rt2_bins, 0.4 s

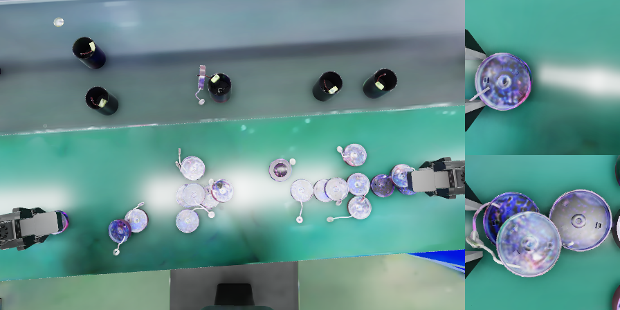R 288 -508 17, 1 -1 -100, 100 7 1, 45. L 169 504 18, 0 1 -100, -98 -19 0, 45. Camera 266 4 866, 10 0 -99, 0 -100 0

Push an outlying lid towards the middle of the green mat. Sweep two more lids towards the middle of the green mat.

0 115 184 129 128 128 128 150 135 65 128 127 127 166 151
